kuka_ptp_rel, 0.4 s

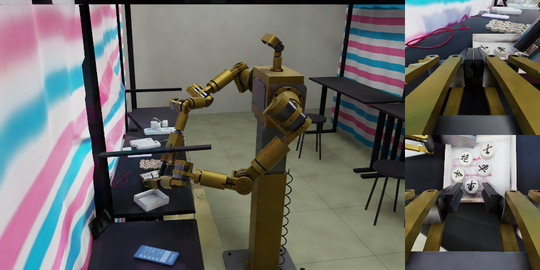R joints -27 103 51 -38 25 69 24, 543 92 29, 36 33 -87, 46 -88 -14, 33. L joints 49 81 -85 -57 -66 57 63, 628 147 25, 41 -83 -38, -89 -45 1, 1. Camera 517 1775 860, -10 -93 -34, -99 11 0

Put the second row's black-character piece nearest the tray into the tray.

R: PTP_REL {A1 0.98, A2 -0.65, A3 -4.36, A4 -11.73, A5 -3.46, A6 14.65, A7 16.51}
R: GRIP(35.5)
L: GRIP(0.0)
